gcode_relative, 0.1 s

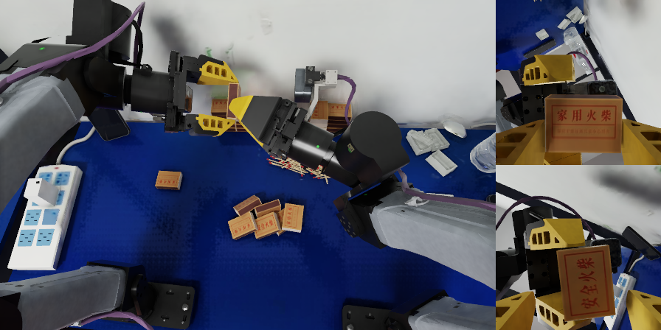R 260 52 249, 37 92 14, 40 -1 -92, 64. L 271 73 258, 19 -91 -36, 88 0 47, 49. Camera -12 -13 619, 45 11 -89, 11 -99 -7

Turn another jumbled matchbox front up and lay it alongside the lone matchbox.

T1 G91 G1 X-0.6 Y0.0 Z-0.1 A0.0 B0.0 C0.0 S64.4
T2 G91 G1 X-1.3 Y3.2 Z0.7 A0.2 B-0.3 C-0.4 S37.7
